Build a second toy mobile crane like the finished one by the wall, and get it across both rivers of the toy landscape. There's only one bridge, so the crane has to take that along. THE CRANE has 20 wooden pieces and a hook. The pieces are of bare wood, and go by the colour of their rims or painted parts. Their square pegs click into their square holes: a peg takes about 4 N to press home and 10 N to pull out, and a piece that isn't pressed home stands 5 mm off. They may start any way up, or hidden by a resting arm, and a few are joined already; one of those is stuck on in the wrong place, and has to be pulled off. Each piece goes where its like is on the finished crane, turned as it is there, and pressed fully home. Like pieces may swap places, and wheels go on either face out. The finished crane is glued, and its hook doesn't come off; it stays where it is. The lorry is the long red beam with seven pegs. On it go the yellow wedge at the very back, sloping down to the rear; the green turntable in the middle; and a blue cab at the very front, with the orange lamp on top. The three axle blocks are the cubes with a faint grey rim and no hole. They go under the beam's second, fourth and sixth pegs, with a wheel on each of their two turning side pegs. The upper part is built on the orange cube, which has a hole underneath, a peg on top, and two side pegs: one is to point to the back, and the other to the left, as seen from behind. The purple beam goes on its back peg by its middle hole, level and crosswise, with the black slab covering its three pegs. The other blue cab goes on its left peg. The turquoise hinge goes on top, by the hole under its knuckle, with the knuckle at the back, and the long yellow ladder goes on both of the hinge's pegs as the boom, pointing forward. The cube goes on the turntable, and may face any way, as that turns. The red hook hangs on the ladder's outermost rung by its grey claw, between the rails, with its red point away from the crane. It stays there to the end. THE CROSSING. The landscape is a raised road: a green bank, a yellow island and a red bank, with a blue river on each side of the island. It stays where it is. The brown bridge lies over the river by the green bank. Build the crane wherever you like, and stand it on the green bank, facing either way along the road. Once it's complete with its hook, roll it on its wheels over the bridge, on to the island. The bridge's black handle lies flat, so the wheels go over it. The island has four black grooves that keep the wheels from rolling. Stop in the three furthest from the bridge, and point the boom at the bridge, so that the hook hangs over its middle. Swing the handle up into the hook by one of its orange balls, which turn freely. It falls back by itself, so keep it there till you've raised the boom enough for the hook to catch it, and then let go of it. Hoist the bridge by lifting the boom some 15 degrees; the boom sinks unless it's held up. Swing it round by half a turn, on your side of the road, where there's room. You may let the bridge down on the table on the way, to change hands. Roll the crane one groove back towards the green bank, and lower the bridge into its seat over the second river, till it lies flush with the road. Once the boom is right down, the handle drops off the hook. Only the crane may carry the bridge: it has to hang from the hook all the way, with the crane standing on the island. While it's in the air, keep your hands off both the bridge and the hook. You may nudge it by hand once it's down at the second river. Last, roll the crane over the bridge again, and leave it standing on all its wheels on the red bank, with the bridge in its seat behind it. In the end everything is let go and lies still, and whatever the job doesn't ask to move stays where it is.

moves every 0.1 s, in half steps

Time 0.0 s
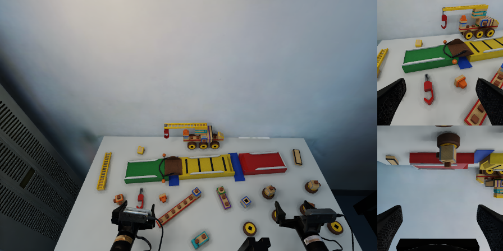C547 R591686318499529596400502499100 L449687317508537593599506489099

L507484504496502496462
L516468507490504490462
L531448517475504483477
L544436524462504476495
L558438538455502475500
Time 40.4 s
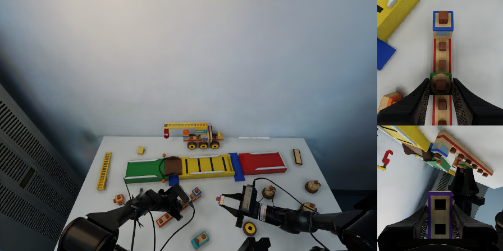C547 R526686320412524540471541413031 L485712326540586532562501421030

L497504494499500501490
L499496501500500500490
L499490501
L500486500
L501486501
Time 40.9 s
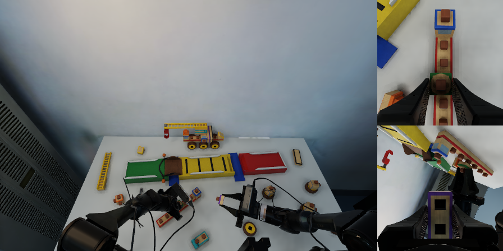C547 R526686320412524540471541413031 L484712326538587532562501422030

L504486501
L506492497
L506498494
L506500494
L504502493
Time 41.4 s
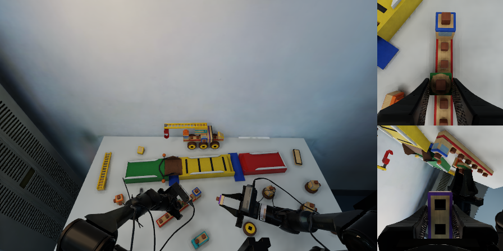C547 R526686320412524540471541413031 L484711326539586532562501422030

L503504492
L503504492
L501502493
L500502494
L500502494
L500502494
L500502494
L500502494
L500502494
L500502494
L500502494
L500502494
L500502494
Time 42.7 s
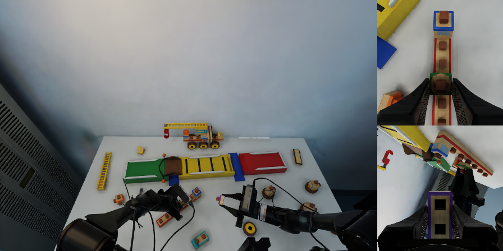C547 R526686320412524540471541413031 L484712326539586532562501422030

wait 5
L501498499
hold
hold
hold
hold
L501498499
hold
hold
hold
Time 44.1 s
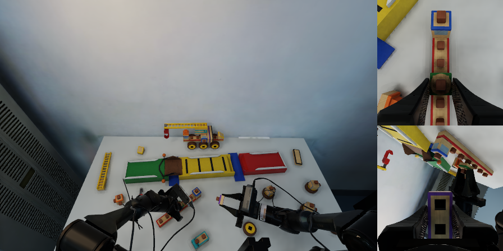C547 R526686320412524540471541413031 L485711325540586532562501421030

hold
hold
L500506497499502501490
L499512496496502501490
L499510496
L497514492
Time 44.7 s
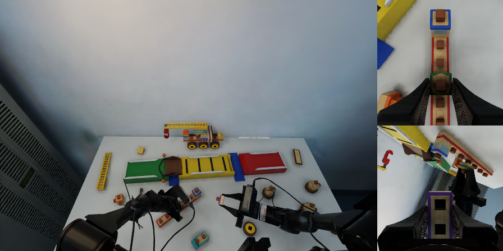C547 R526686320412524540471541413031 L485712325539587531561501421030

L496516490494500503490
L494518489494500503490
L493520487492500503490
L493524484492502503490
L494524486492500503490
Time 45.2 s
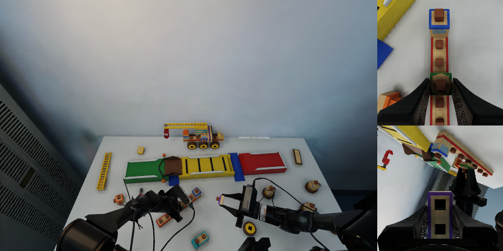C547 R526686320412524540471541413031 L485712325540586531560501420030

L493524487492500503490
L491524486490498504490
L490524484490498504490
L491522486490498504490
L490524484492498506490
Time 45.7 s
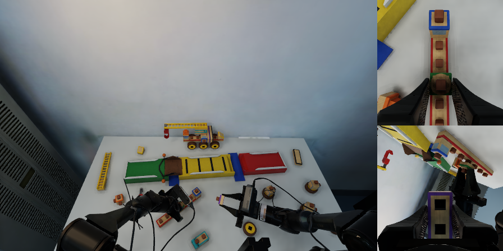C547 R526686320412524540471541413031 L485712325540586531561501421030

L490524487492498506490
L490524484492500506490
L491524483490502504490
L493518487493500504490
L494512492496500501490
L496504499499500501490
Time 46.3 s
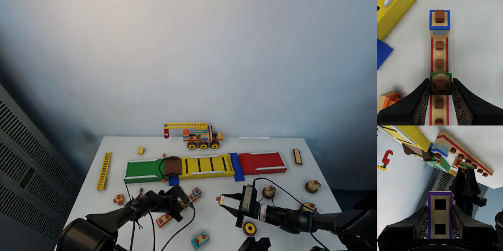C547 R526686320412524540471541413031 L485712325540586531561500421030

L499496501501500501490
L499492504
L499486504
L501486504
L503488506
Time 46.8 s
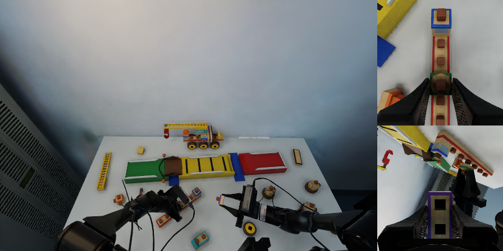C547 R526686320412524540471541413031 L484711325538587532562502421030

L504494507
L504498507
L503502508
L503504508500500497490
L501504507
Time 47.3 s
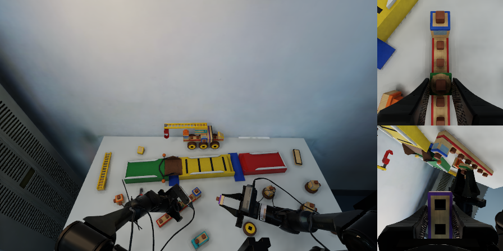C547 R526686320411524540471541413031 L485711325540586532561502420030

L500504506
L499504504
L499504504
L499504504
L499504504
L499504504
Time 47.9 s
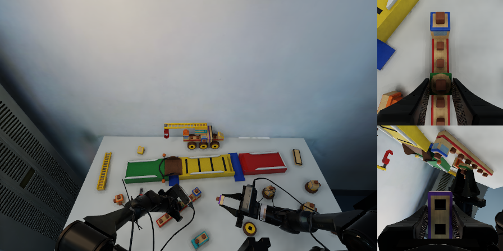C547 R526686320411524540471541413031 L485711325540586532561501421030

L499504504
L499502504
L499500504
hold
hold
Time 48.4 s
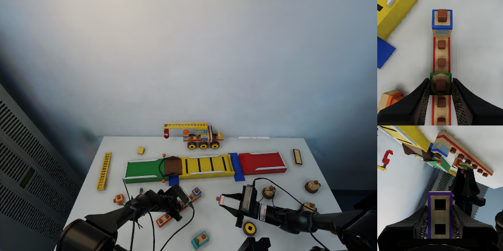C547 R526686320411524540471541413031 L484712325539586532561501421030

hold
hold
hold
hold
hold
hold
hold
hold
hold
L501500499
L503500497
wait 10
L500506497499500501490
L497510494
L496514490496500501490
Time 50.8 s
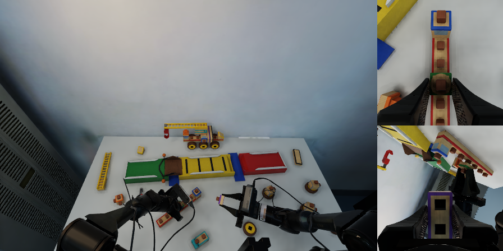C547 R526686320411524540472541413031 L485712325540586531562500421030

L493518487494502503490
L493518484493502504490
L490520484494502506490
L490522484493502504490
L491518486496502504490
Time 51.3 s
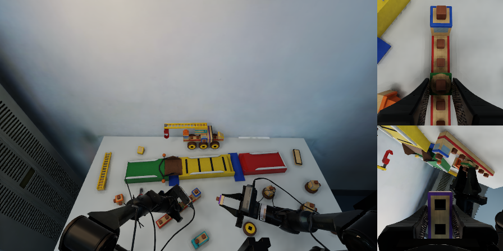C547 R526686320411524540472541413031 L485713324539587530561499421030

L491514489
L493512490
L493512490
L491512489
L491512489
L493512490
L493512490
L493512490
L493512490
L491512489
L494512489
L494512489
L494512489
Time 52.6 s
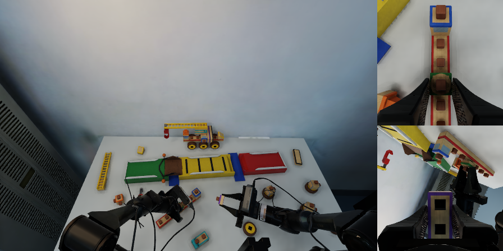C547 R526686320411524540472541413031 L485714324539587530561500421030

L494510489
L494512489
L494510489
L493510490
L493510490
L493510490
L493510490
L493510490
L493510490
L493510490
L493510490
L493516487
L491520483493502504490
L491520483493502504490
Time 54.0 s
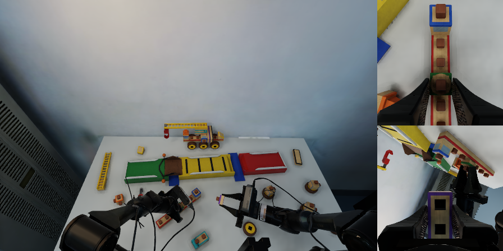C547 R526686320411524540472541413031 L485714324539587530561500421030

L490522482493500504490
L490524479490500504490
L490524479493502504490
L490524476490502504490
L490526476490502504490
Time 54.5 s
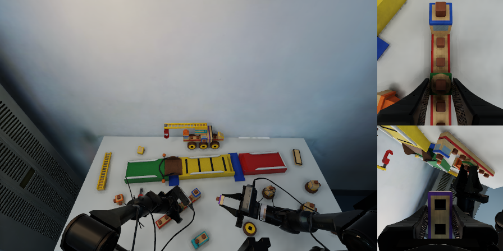C547 R526686320411524540472541413031 L484715324539587530561500421030

L490524479490502504490
L491522480492502503490
L491522480490500504490
L490522479492502506490
L490522479492502506490
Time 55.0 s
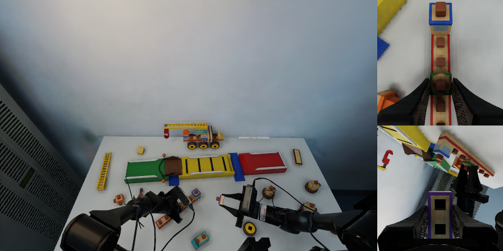C547 R526686320411524540472541413031 L484715324539587530561500421030

L491524477490500504490
L491522480490500504490
L491522480492502506490
L493520482493502504490
L493516484494500503490
L497508492496500501490
L500502497499500501490
L499502496499500501524
L500502497497500500524
L500504497497500500519
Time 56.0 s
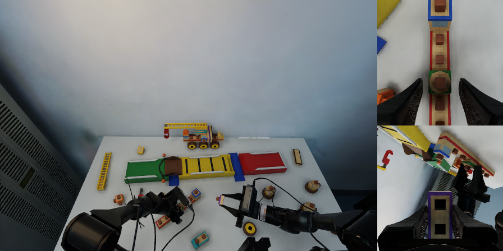C547 R526686320411524540472541413031 L484716323538588528561499420051

hold
L499490501
L497484500
L492468494
L486452492
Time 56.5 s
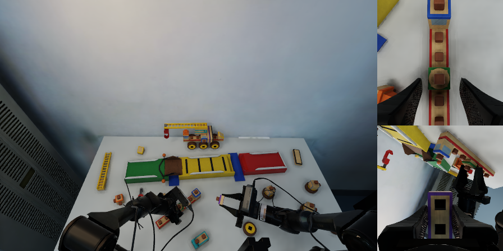C547 R526686320411524540472541413031 L483714322538588528560499420052

L486452492
L486456494
L494466503
L500474508
L503480511506498497500
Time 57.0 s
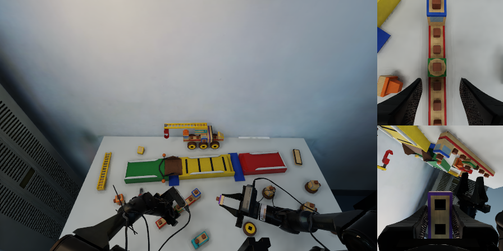C547 R526686320411524540472541413031 L480710319538589526560498420052

L504482513506498497500
L504482513506498497500
L503482514506500497500
L503482514506500497500
L504482513507500499500
L504482513506500497500
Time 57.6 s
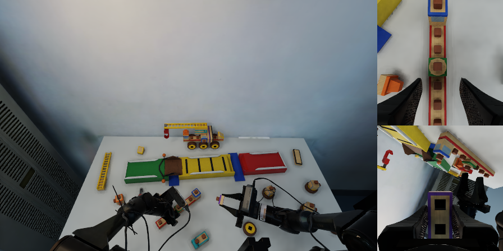C547 R526686320411524540472541413031 L480710319537589526561498421052

L504482513506500497500
L506482514506500497500
L507482513506500497500
L506482514506500497500
L504482513506500497500
L504482513506500497500
L504482513506500497500
L506482511506500497500
L506482511506500497500
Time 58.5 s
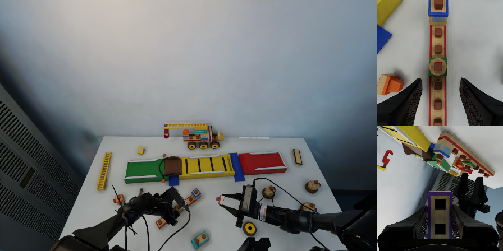C547 R526686320411524540472541413031 L480710319537589526561498421052

L506484511506500497500
L504484513506500497500
L504484513506500497500
L504484513506502497500
L506484511506502497500
L506484511506500497500
L506484511506500497500
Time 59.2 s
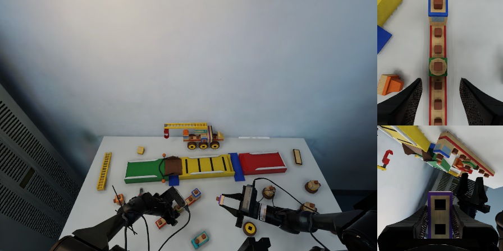C547 R526686320411524540472541413031 L480710319537589526561498421052

R503490508513502499490 L520470514500492489500
R506478514524504496490 L533458515496484479500
R516454530551506491490 L562428514483470460500
R524434544571510491490 L586404513474460446500
R531422551583514487490 L605380505464458436500
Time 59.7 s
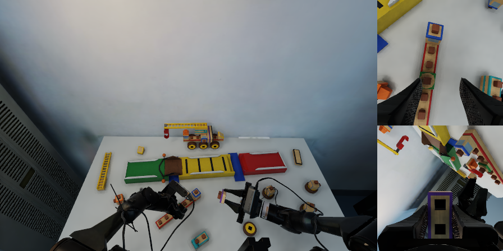C547 R528680324413516547473565429031 L489701321550583524571477433052

R535414549588518486490 L610368497459460431500
R544402538576522494490 L607358486455466429500
R550392527565526503490 L605350477452472429500
R562376503540528523490 L595342467450480434500
R573368483520526540490 L588336460452488435500
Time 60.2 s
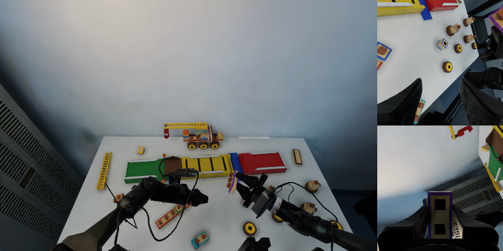C547 R537657328421488560465589471031 L509676317578560514561428467052

R583374462506522554490 L575332450452496438500
R588388449499518561490 L566330445452502441500
R573412446499512552490 L554338440457506446500
R562430449500508542490 L541348439460510452500
R511476472510502504490 L525388455474508466500
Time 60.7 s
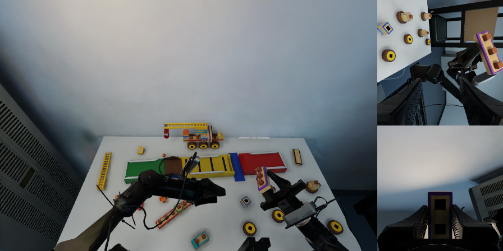C547 R551633316436458564435574483031 L521648308595532499532405496052

R466520494518500467490 L513424470486508477500
R431548504528498441490 L504454482497504486500
R414556502538494428490 L501466487503504492500
R425548499535492439490 L501470490504502493500
R442542499528494455490 L500472492504502493500
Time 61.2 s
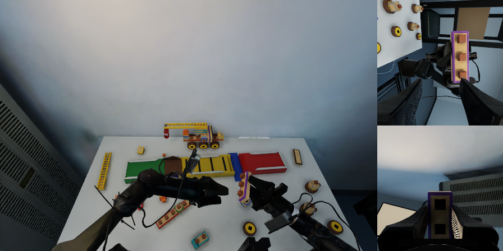C547 R539640315421471555464593497031 L523644306596527496527404501052

R467526501515496473490 L500472492506502494500
R484514504507500487490 L500472492507502493500
R494506506 L500472492507502493500
R499506507 L500472494507502493500
R500504508 L500474494506502494500
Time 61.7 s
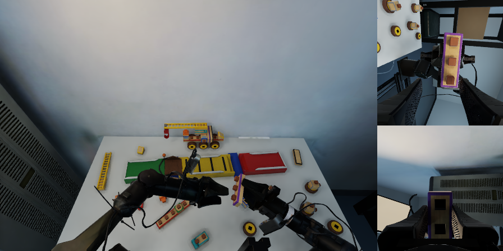C547 R535643314417476551475597504031 L523644305596527496527404502052

R501504510 L500474494506502494500
R501504510 L500474494506502494500
R501504510 L500474494506502494500
R500504508 L500472494506502494500
R500504508 L500476494506502494500
R501504510 L500484494
